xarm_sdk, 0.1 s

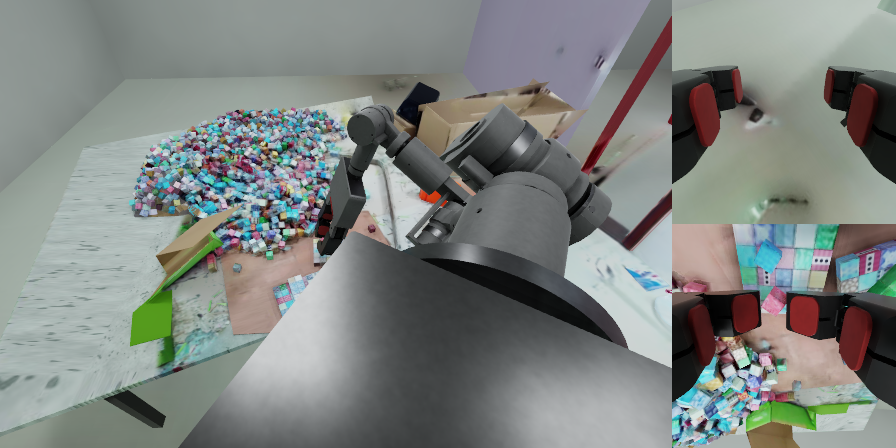R 497 -580 47, 26 20 -94, -60 80 0, 3. L 709 426 -12, 75 2 -67, 0 -100 -3, 106. Base. Head -59 46. Camera 106 -48 816, 37 -59 -71, -85 -53 -1
right.set_servo_cartesian([496.6, -579.7, 47.5, 179.9, 19.4, -143.2])
right.set_gripper_position(21)
left.set_servo_cartesian([708.8, 426.3, -12.0, -177.1, -48.2, -2.1])
left.set_gripper_position(850)
base.move(0.0, 0.0, 0.0)
head.move(-58.7, 45.7)

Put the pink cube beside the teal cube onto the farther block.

right.set_servo_cartesian([497.6, -579.0, 45.0, 179.9, 19.4, -143.2])
right.set_gripper_position(0)
left.set_servo_cartesian([708.8, 426.5, -12.0, -177.1, -48.2, -2.1])
head.move(-58.5, 45.8)
